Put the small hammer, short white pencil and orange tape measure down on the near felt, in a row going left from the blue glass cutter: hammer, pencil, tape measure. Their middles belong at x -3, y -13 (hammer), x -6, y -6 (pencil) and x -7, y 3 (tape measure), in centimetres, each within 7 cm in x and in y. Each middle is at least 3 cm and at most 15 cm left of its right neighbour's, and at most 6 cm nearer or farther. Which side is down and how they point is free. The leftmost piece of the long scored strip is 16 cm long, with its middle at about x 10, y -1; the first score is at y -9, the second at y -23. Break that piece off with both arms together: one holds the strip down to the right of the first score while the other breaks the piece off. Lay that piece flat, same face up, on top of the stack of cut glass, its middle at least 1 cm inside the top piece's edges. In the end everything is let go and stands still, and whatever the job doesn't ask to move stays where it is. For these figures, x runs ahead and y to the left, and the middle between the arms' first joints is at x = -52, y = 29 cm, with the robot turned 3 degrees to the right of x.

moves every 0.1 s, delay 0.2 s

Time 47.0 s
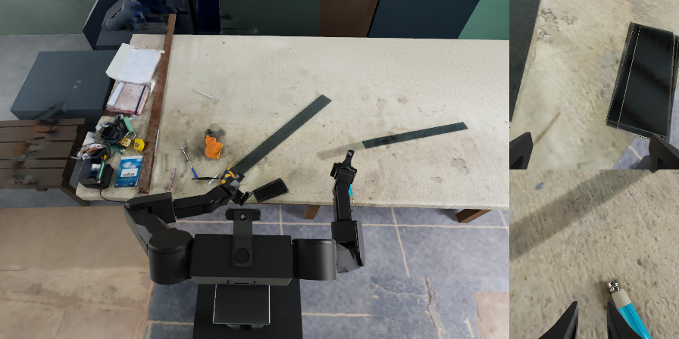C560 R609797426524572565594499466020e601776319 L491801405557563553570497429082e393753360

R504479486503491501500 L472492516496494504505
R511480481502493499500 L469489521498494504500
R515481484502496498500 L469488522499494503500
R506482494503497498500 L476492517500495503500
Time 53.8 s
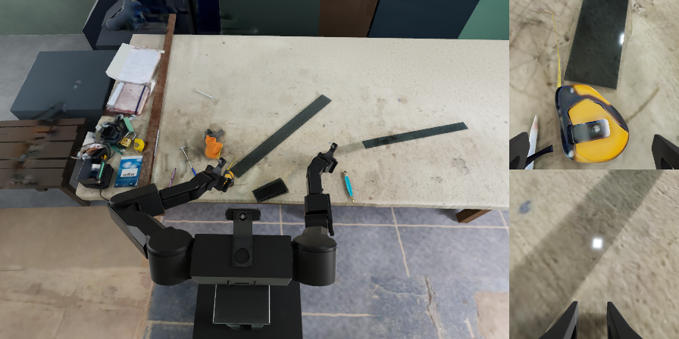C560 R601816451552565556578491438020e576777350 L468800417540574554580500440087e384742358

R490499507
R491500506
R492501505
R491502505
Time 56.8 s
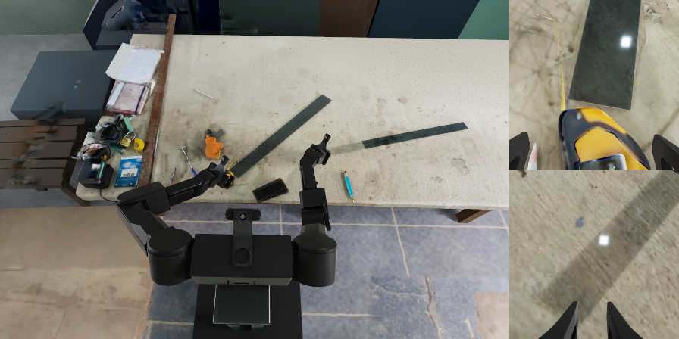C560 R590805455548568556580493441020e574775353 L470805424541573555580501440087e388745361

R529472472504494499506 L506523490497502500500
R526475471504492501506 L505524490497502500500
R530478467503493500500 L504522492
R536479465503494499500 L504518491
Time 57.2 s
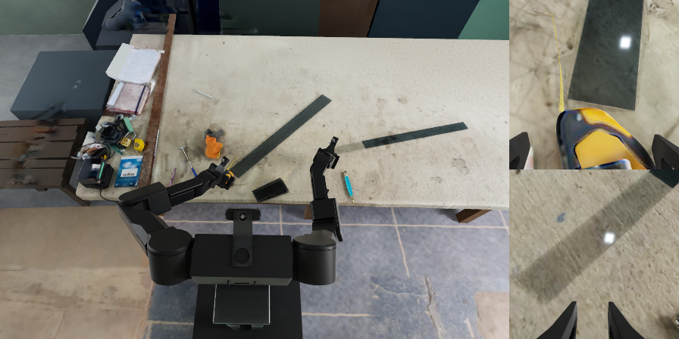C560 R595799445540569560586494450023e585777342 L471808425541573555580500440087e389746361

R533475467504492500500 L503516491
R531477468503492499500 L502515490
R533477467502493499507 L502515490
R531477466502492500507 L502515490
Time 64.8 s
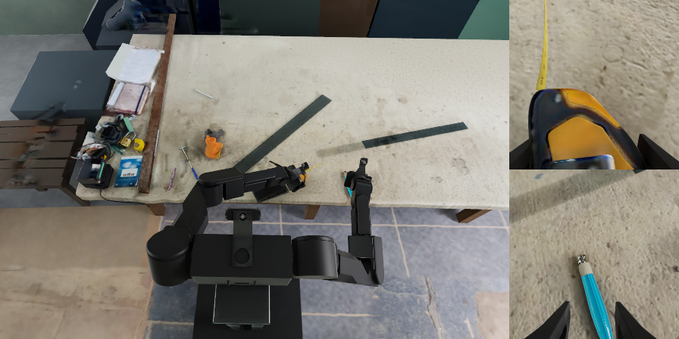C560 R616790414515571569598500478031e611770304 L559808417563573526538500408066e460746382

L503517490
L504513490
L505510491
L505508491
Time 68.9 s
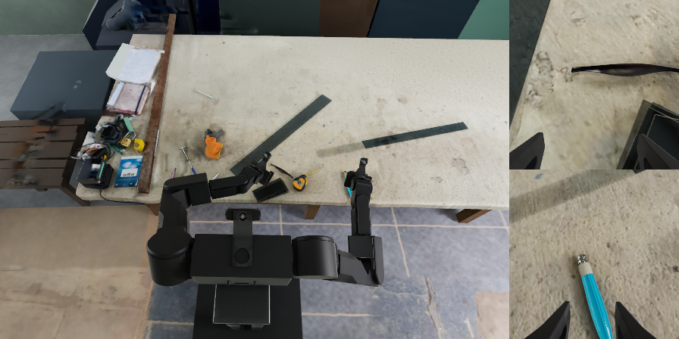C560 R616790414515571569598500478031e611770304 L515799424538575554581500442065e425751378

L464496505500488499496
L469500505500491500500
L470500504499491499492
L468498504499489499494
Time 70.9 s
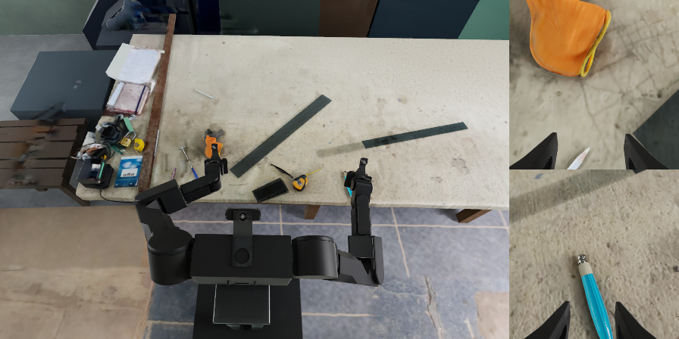C560 R616790414515571569598500478031e611770304 L458798434496575566600499507047e400753366

L456502507499485500495
L464502505499489500500
L466504503499489500495
L464504503499488500495
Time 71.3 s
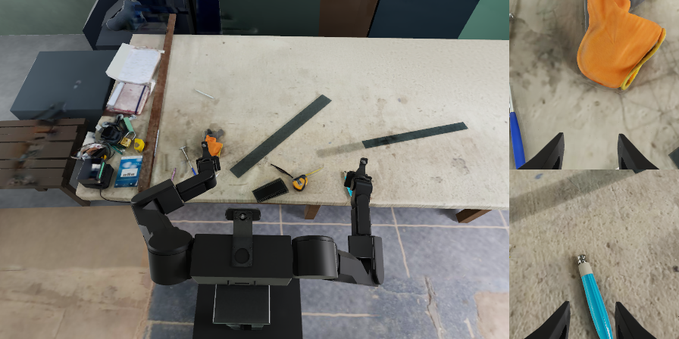C560 R616790414515571569598500478031e611770304 L447798436487576564598499520037e398752364

L461504504499487500500
L464502504499489500500
L471505502499491500500
L476506501499493500500
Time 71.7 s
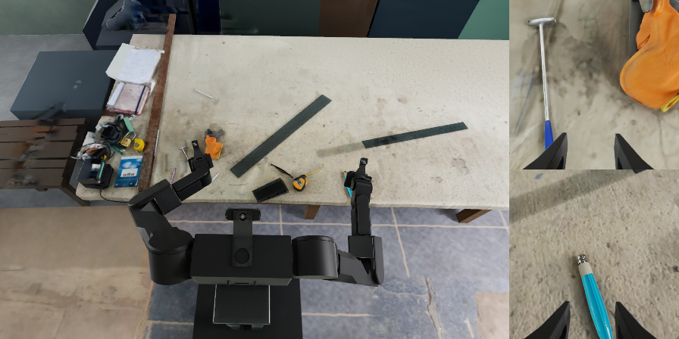C560 R616790414515571569598500478031e611770304 L437798438480576562595499532033e396752362

L479509499498493500500
L481507500499494500500e498507493
L484505500499495500500e499507493
L487505500499496499500
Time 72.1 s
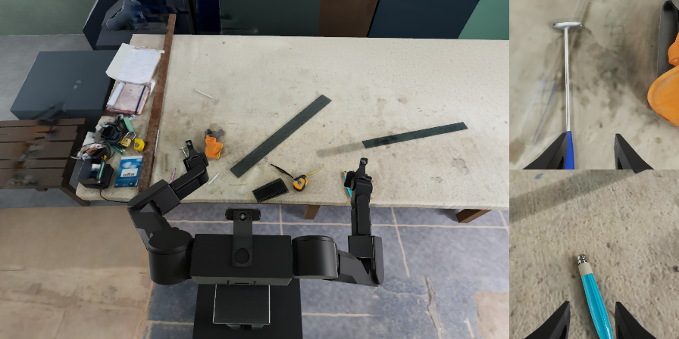C560 R616790414515571569598500478031e611770304 L429800439474576560592500540033e395753361

L489505500499496499500
L489503501500496500500
L490504500500496500500
L494504499
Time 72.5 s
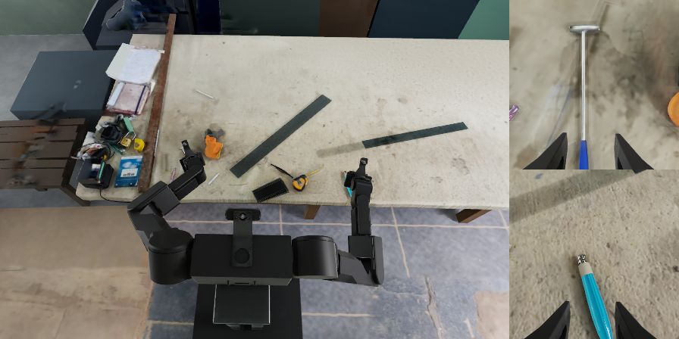C560 R616790414515571569598500478031e611770304 L425801440472576558590500544033e394755359

L497503499
L499502499
hold
L498501499
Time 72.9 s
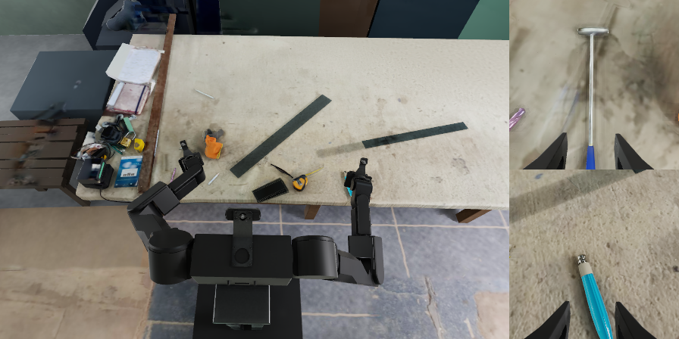C560 R616790414515571569598500478031e611770304 L423802440470576558589500546033e394755359

hold
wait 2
L495512509500501500500
L491523517
L489532513
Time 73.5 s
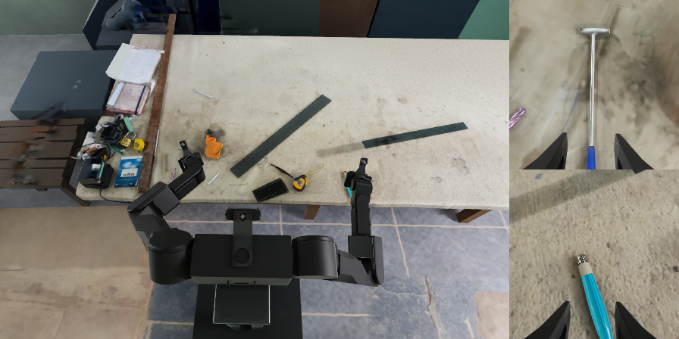C560 R616790414515571569598500478032e611770304 L423802441470576558589500546033e395756359

L491533509498499500500
L495525504
L496517500
L499512500
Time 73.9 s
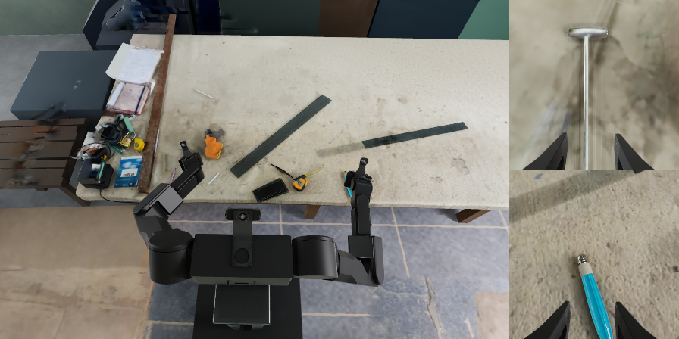C560 R616790414515571569598500478032e611770304 L420812446471576559589499545033e398759358

L501511500
L502508499
L501506498
L501506497
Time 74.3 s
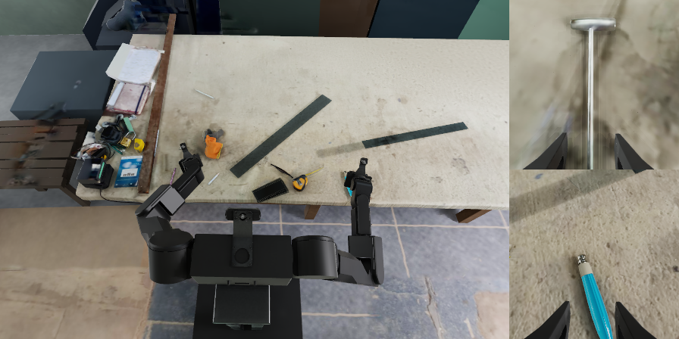C560 R616790414515571569598500478032e611770304 L419816447470575559589499546033e399761358

L501506497
L501506497
L501506497
L501506497498500500467
L501506497498500500467
L503505498499502499480
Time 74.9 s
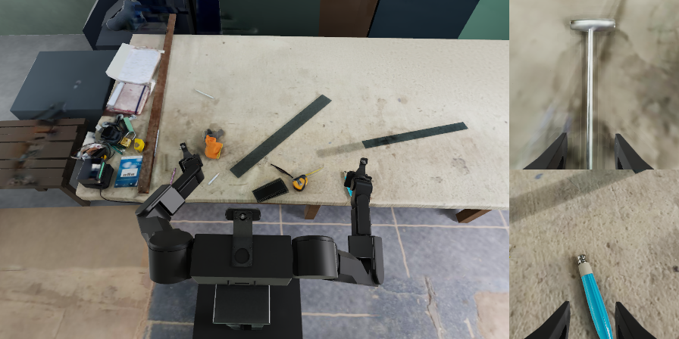C560 R616790414515571569598500478032e611770304 L419816447470575559589500546026e400761358

L505504497
L503504496
L503504496
L502504496
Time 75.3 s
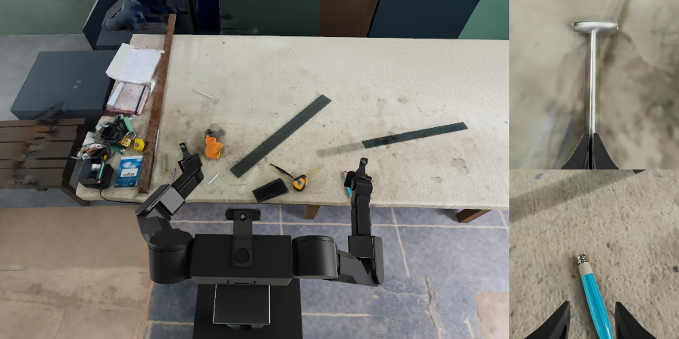C560 R616790414515571569598500478032e611770304 L419816447470575559589499546002e399761358

L503504496
L503504496
L502504496
L501493496
L501482496
L502468500
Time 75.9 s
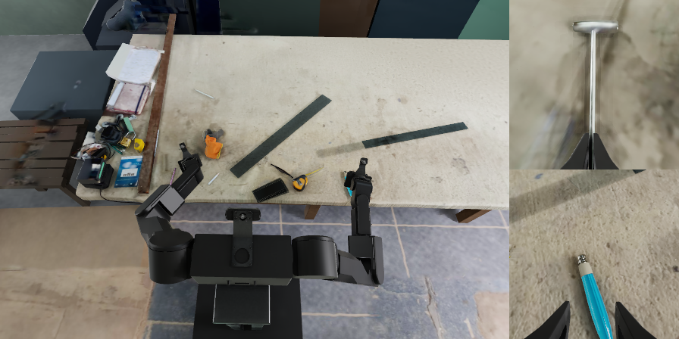C560 R616790414515571569598500478032e611770304 L419816447471576558589499546002e399761358

L499455507503501502498
L497447513505501502497
L498442518507501502497
L498458515506501502497
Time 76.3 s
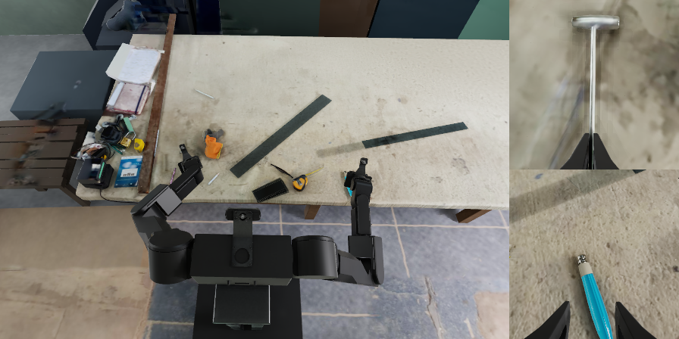C560 R616790414515571569598500478032e611770304 L420812441472581552589501546003e396758358

L499474512506501502497
L498483510504500502497
L497484509504500501498
L497484510504500502498
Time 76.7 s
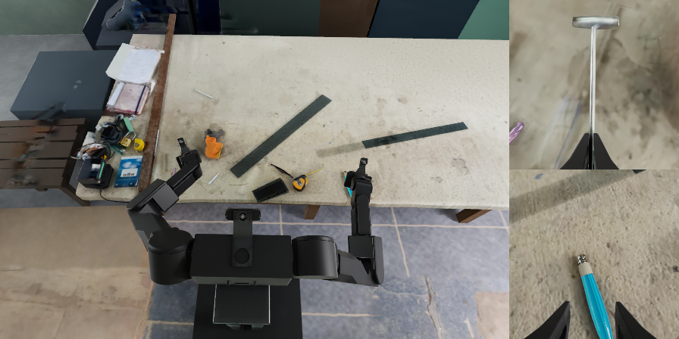C560 R616790414515571569598500478032e611770304 L420804443472579554589500545003e394753360

L497483509504499501498
L498484509504500501497
L498489506
L498495503
L498498501
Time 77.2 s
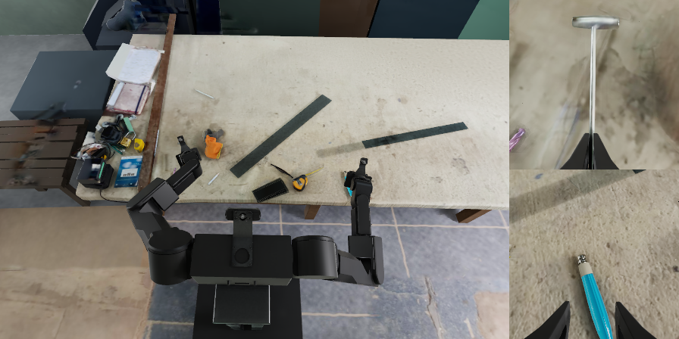C560 R616790414515571569598500478032e611770304 L420801445471578556589500545003e394753361

L499498501
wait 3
L508486500501501497498
L516474498501502494498
L516474500502502495498
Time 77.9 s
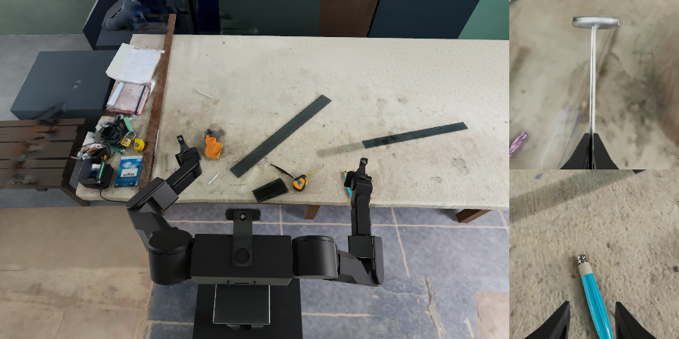C560 R616790414515571569598500478032e611770304 L420799445471577556589500546003e393752361

R495500501500500503500 L524483498502504492498
R490500502501500506500 L533494493501505488498
R488500503501500507500 L536495492501505487498
R482500505502500510500 L540502489500505487498
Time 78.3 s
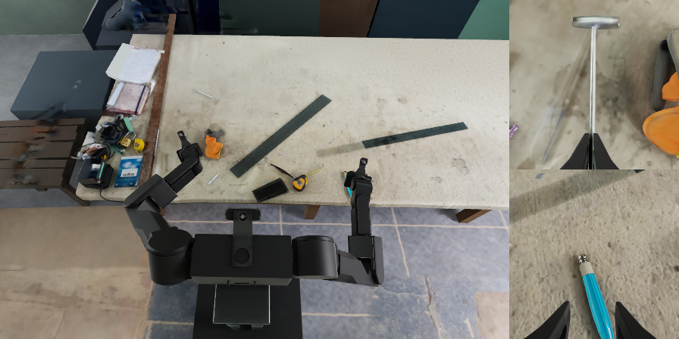C560 R615790414514571569598501478032e611770304 L426790445479577560590491543003e393750362

R473500508503499514500 L547508488499506485498
R472498509504499513500 L545508489500506486498
R473496509504499513500 L542507490500506487498
R471495509504499515500 L542507489500506486498
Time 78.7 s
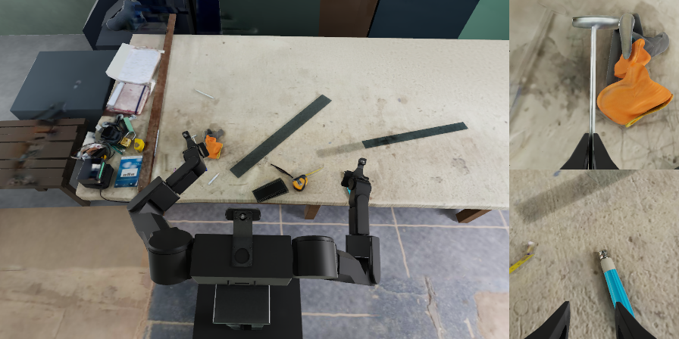C560 R610791415505572570597514479032e609772305 L439787443496578563590475537003e395754360

R472495509504499514500 L539507489500505486498
R471495509504499514500 L542508488499506486498
R471495509505500515500 L542507488500505486498
R472494509505500514500 L539506489500505487498
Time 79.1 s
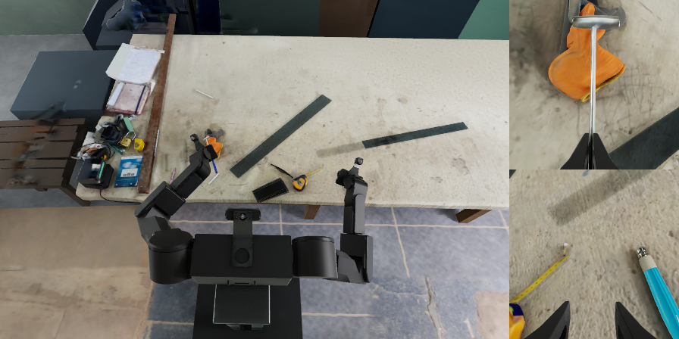C560 R601791417492570571593531480032e604776307 L452787441513576564587460530003e399761358

R471495508504499514500 L541508487499506486498
R471494509504499515500 L540507489500505485498
R474494509504499514500 L537507489499504486498
R473496508504499514500 L540508487499505486498
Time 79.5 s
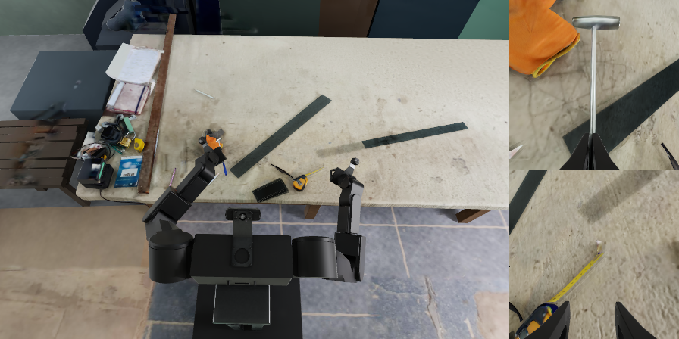C560 R592791419480564574586548482032e598781309 L466787439529571564581446522003e405768355

R473497508503500515500 L541506488500506486498
R474497508503500514500 L538506488499505487498
R472497509504499514500 L538507488498504487498
R473498508503500515500 L539507489499505486498
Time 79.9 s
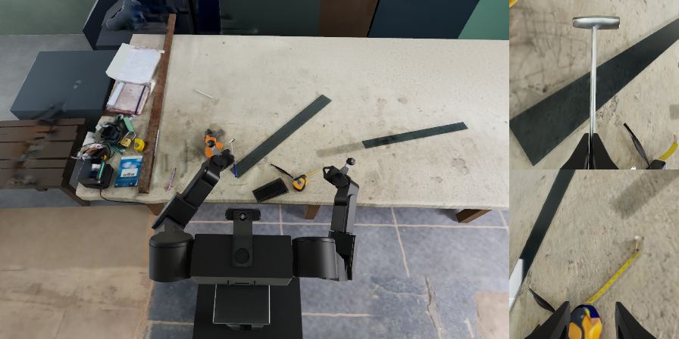C560 R583790421468557576576563485032e592784310 L480787436546563563572432515003e412775351

R476500508502500515500 L536509489499504487498
R474500509502500515500 L536512488497504487498
R476501509502500515500 L537512489497505486498
R475500509502500515500 L535510490498504487498
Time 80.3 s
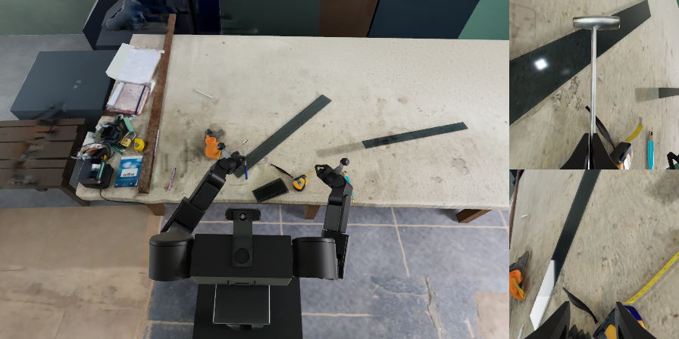C560 R574789423458547578564576488032e584788312 L494785433560551561560420508002e420780348

R475502508502500515500 L536511489498504487498
R474501509502500516500 L538511488498505486498
R475502508501500514500 L535513489497504488498
R474501509502500515500 L535513489497504488498
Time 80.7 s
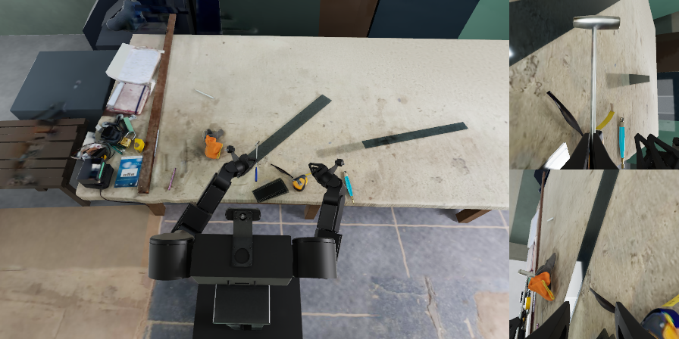C560 R567788425451538579552585491032e578791314 L505785431571540558548412502002e426784345

R474500509502500516500 L537511489497505486498
R475501508501500515500 L535512490497504488498
R476500508502499513500 L533513490497503489498
R479500507502500512500 L529512490497504490498
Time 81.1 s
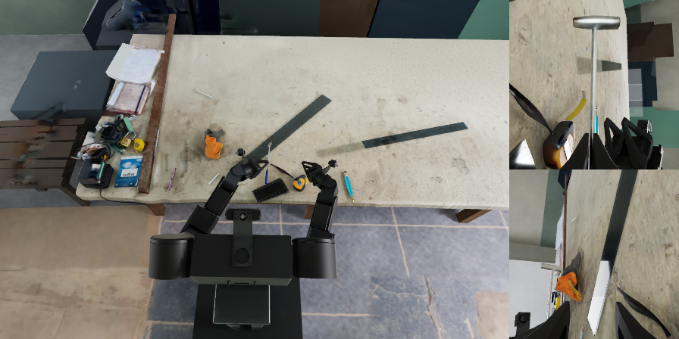C560 R557788428445525579533594494032e569793315 L520784428581524553530405497002e435787343

R482501507501500511500 L527512490496504491498e512502499
R483501506501500510500 L522512491496503493498e508500500
R487500506500500507500 L518512491498503497498
R489500505500500506500 L516508493498502496498
